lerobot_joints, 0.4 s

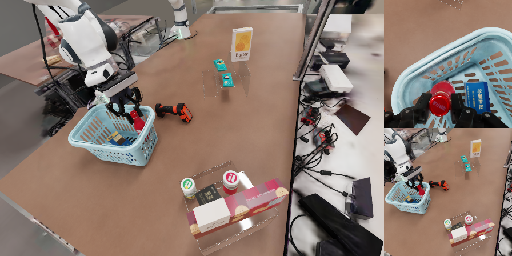R joints 0 -24 -35 -161 -20 154 1, 373 -213 182, 24 -7 -97, -31 -95 0, 27. Camera 841 -541 643, -36 56 -75, 91 41 -13
{"j1.pos": -0.4, "j2.pos": -24.0, "j3.pos": -35.0, "j4.pos": -160.7, "j5.pos": -20.1, "j6.pos": 154.0, "j7.pos": 1.4, "grip.pos": 43}

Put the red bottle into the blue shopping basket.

{"j1.pos": 1.1, "j2.pos": -19.7, "j3.pos": -37.2, "j4.pos": -161.2, "j5.pos": -20.0, "j6.pos": 160.4, "j7.pos": 0.2, "grip.pos": 0}
